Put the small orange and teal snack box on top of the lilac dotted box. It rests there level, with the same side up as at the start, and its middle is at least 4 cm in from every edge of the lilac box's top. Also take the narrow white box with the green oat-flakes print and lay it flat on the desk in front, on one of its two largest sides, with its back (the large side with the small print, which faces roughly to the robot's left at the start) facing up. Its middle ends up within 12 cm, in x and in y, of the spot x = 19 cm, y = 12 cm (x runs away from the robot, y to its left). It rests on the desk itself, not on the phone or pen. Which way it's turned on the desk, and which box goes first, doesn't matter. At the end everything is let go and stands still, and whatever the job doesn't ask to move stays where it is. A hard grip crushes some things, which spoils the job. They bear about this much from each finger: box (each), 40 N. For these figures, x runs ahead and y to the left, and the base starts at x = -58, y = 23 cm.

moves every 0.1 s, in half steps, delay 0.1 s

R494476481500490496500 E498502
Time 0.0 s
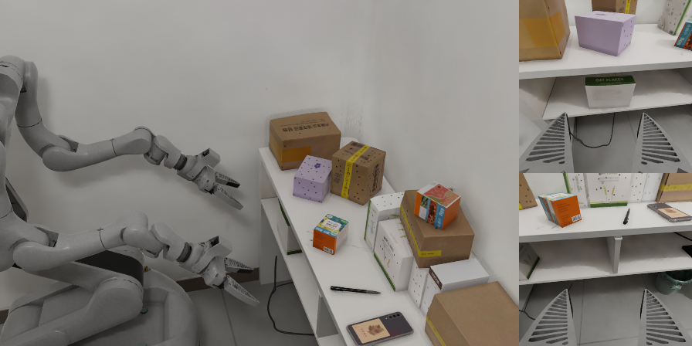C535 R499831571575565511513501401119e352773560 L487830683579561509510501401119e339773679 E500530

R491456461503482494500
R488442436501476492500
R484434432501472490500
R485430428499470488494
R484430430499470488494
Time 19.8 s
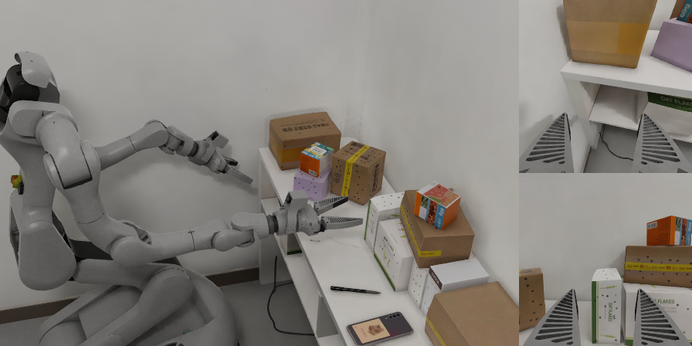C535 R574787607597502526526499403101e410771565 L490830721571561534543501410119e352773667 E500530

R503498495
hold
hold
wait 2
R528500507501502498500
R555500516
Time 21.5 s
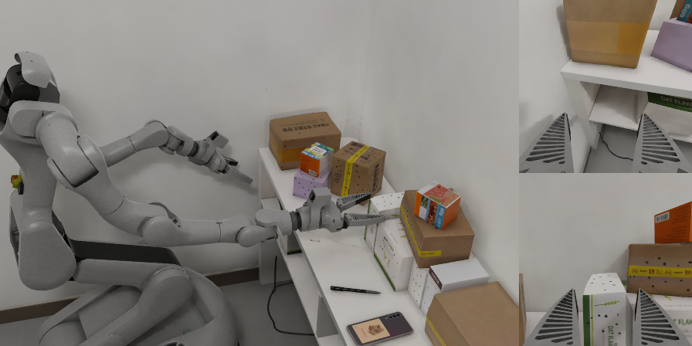C535 R592787611597501524524500403101e431760573 L490830721571561534543501410119e352773667 E500530

R511496505
R511496505
R509496504
R507498504
R503498504
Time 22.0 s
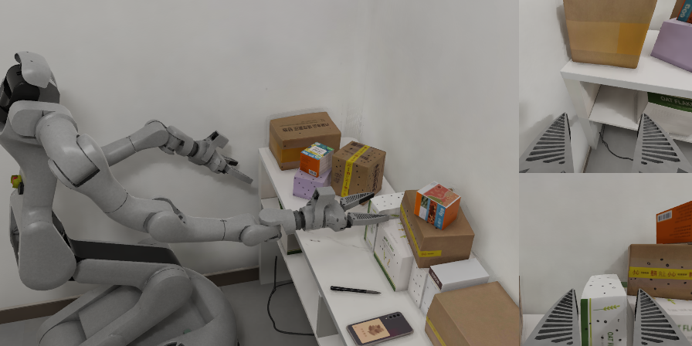C535 R595787612597501524524500403101e434758574 L490830721571561534543501410119e352773667 E500530

R500498504
hold
hold
hold
hold
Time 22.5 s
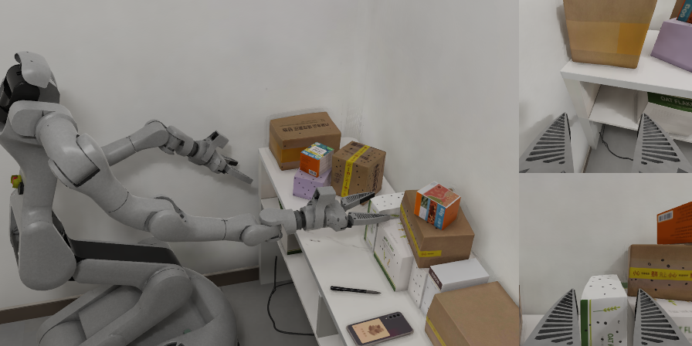C535 R595786612597500524524500403101e434757575 L490830721571561534543501410119e352773667 E500530

hold
R500500500500500500495
R500500500500500500495
R500500500500500500490
R500500500500500500490
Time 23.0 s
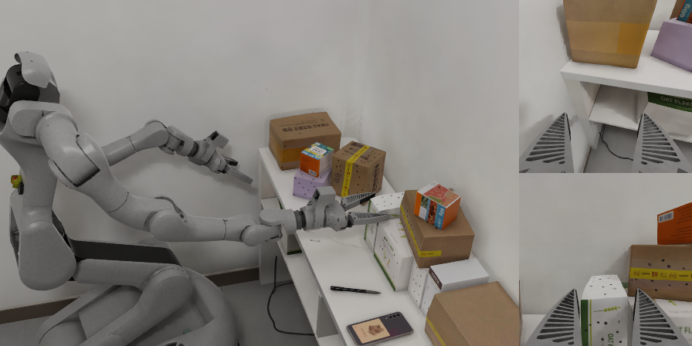C535 R595786612597500524524499403094e434757575 L490830721571561534543501410119e352773667 E500530

R500500500500500500490
R500500500500500500490
R500500500500500500490
R500498500500500500490
R500498500500500500491
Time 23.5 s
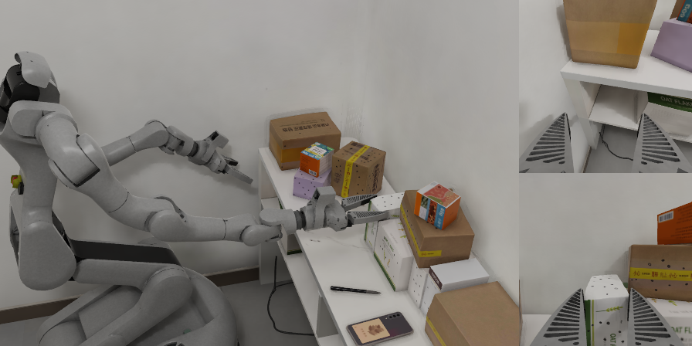C535 R595786612597500524524499403074e434757575 L490830721571561534543501410119e352773667 E500530

R500502500500500500493
R498504499500500500495
R500500500500500500495
R483484503509502500505
R466468505516504499500
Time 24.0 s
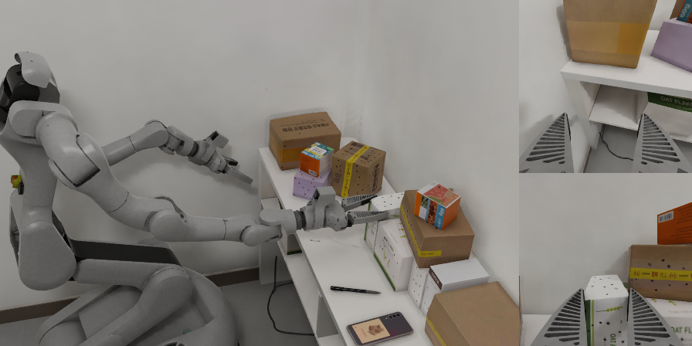C535 R594784613597499524524501403074e431758575 L490830721571561534543501410119e352773667 E500530

R445476504527508500500
R433484500535510502500
R429494498538510501500
R434498494538510501500
R437502488538510499500
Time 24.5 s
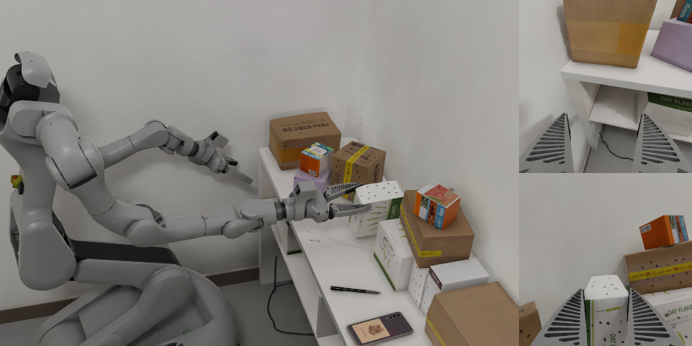C535 R579779613599493515517528405074e416764578 L490830721571561534543501410119e352773667 E500530

R440504486537510498500
R444510483537512498500e459508502
R445512481538512499500e465508498
R447518476534510499500
R447522476534510499500
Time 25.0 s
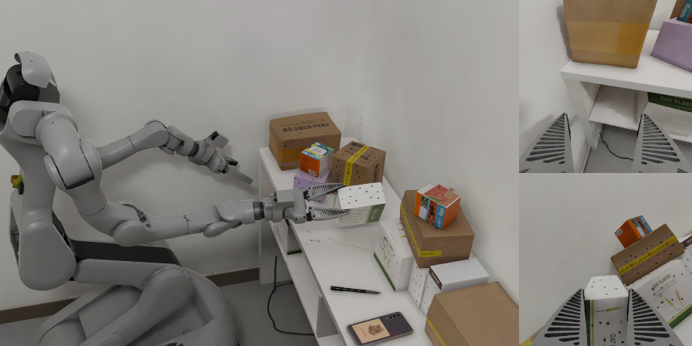C535 R565780609599489502509557418074e406765581 L490830721571561535543501410119e352773667 E500530

R449526481537510498500
R452530476537510498500e481500506
R454532472536510500500e485502499
R456532467534512499500
R455536469535512497500
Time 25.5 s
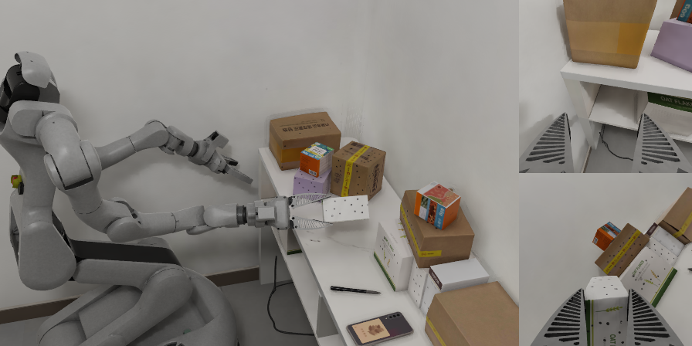C535 R553787603599489490503580440073e400764584 L490830721571561535543501410119e352773667 E500530

R456540471535510497500e488496510
R460540469536510500500e487500503
R463540466532510498500
R463548466534512499500
R462554468536512500500
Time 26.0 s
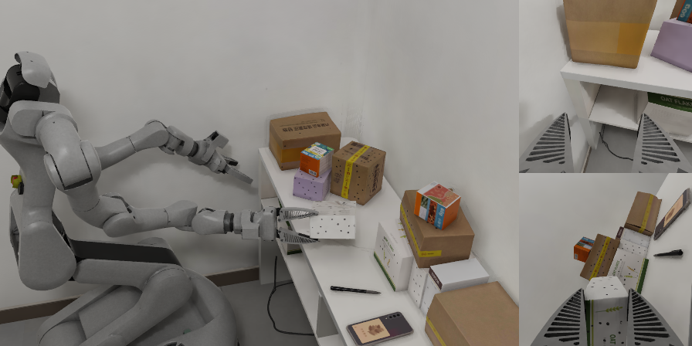C535 R544797595597492478501595469073e397763588 L490830721571561535543501410119e352773667 E500530

R467554472534510499500e494502499
R472552479530508499500e496508489
R484532479516506499500
R489528486512504499500
R491530491512502499500
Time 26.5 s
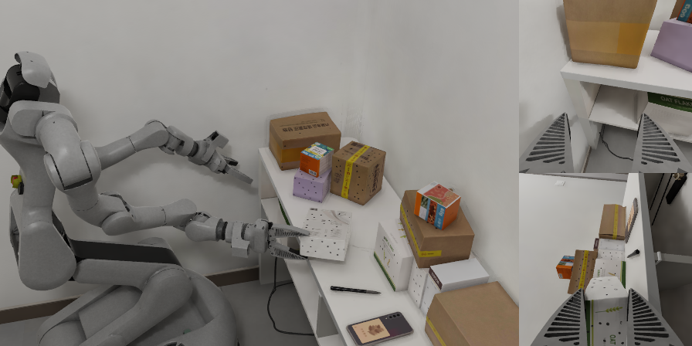C535 R538807590595497470500600491073e396762588 L490830721571561535543501410119e352773667 E500530

R492530494511502501500
R493522496509502500500
R495516497507502499500e505510485
R497514501e509512482
R503506490
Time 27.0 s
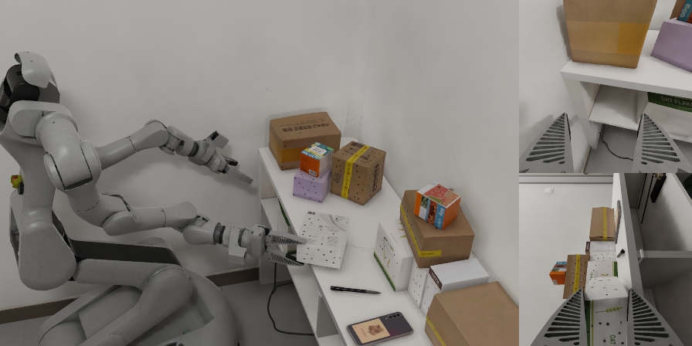C535 R536813590595499469500600498073e397762588 L490830721571561535543501410119e352773667 E500530

R503510495500502500500
R500510500
R500512500e507506490
R500512500504500502500e508508488
R504502493
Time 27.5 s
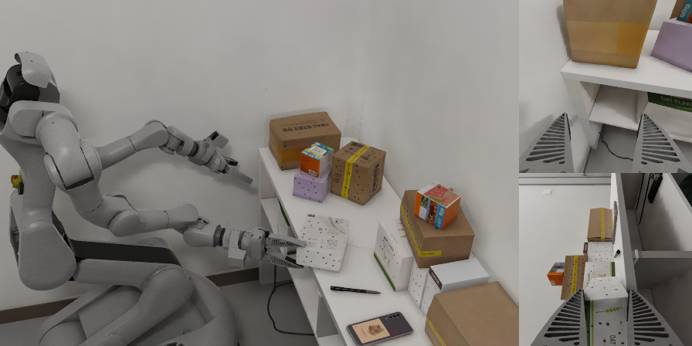C535 R536816590595500469500600500073e399763587 L490830721571561535543501410119e352773667 E500530

R500502496
R499502497
hold
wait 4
R500500500500500500530
R500500500500500500530
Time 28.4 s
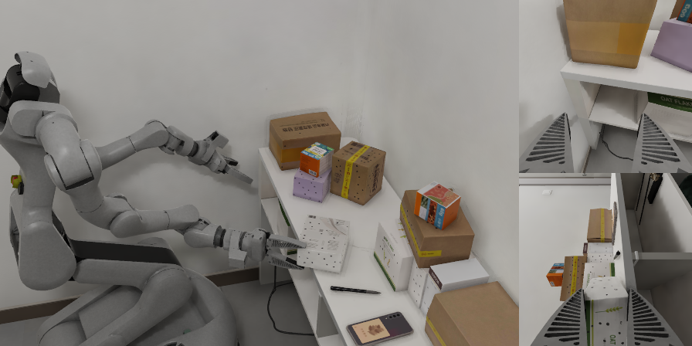C535 R536816589595500468500600500086e399763586 L490830721571561535543501410119e352773667 E500530

R500500500500500500517
hold
hold
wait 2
R480502495
R460502491
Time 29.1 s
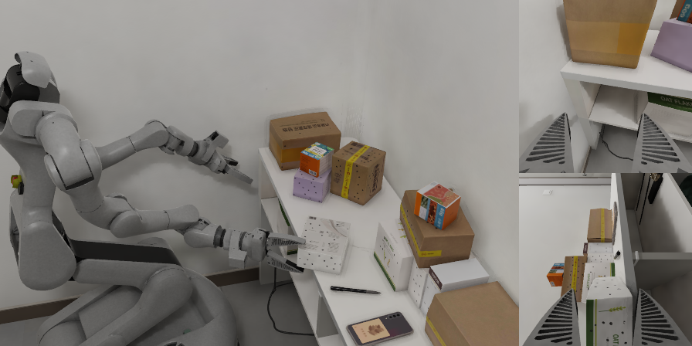C535 R535815589595500468500600500102e397764585 L490830721571561535543501410119e352773667 E500530

R445506488
R446506487
R454506488
R462506490e474514471
R478504495e488514474
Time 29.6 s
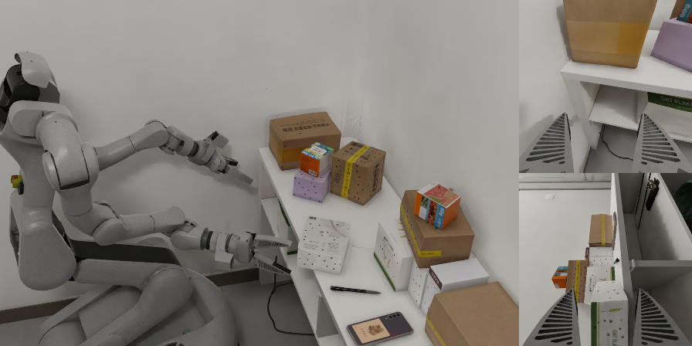C535 R524816588595500469500600500102e388767581 L490830721571561535543501410119e352773667 E500530

R485502486
R482502491
R480506495
R483504498
R485502499
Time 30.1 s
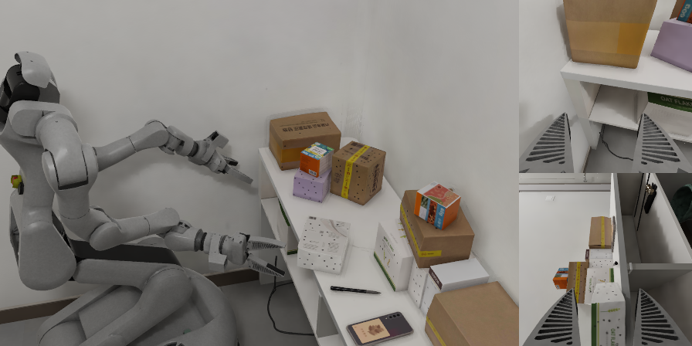C535 R521816585595500468500600500102e385768577 L490830721571561535543501410119e352773667 E500530

R487500500e496506485
R487500498e497508483
R489500490
R489502495
R494504499
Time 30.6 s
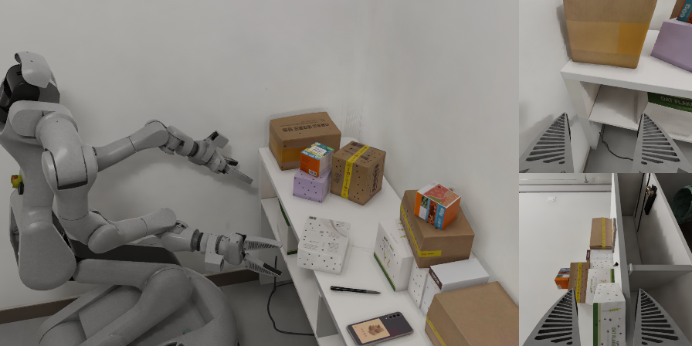C535 R519815585595499468500600499102e383769575 L490830721571561535543501410119e352773667 E500530

R496504500
R497504501
R497504501
R497504501
R497504501
R498504499
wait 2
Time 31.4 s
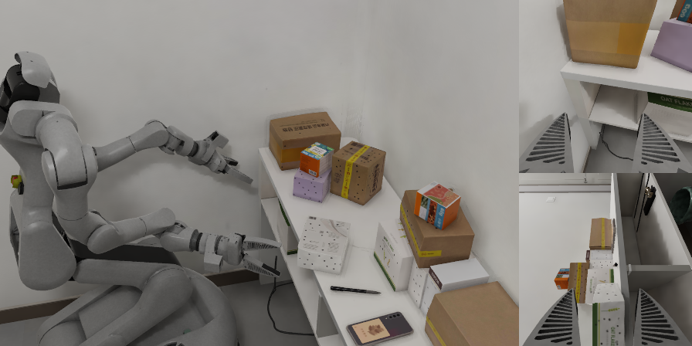C535 R518816585595500468500600500102e383769575 L490830721571561535543501410119e352773667 E500530

hold
hold
hold
hold
hold
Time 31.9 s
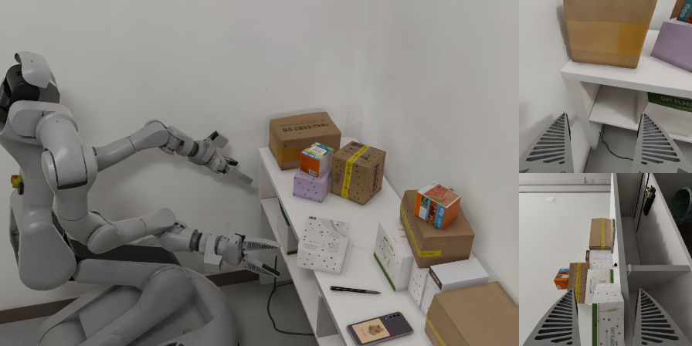C535 R518816585595500468500600500102e383769575 L490830721571561535543501410119e352773667 E500530

hold
hold
hold
hold
hold
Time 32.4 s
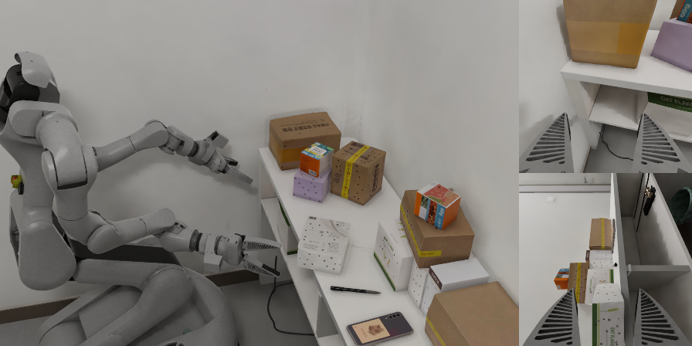C535 R518816585595500468500600500102e383769575 L490830721571561535543501410119e352773667 E500530

done
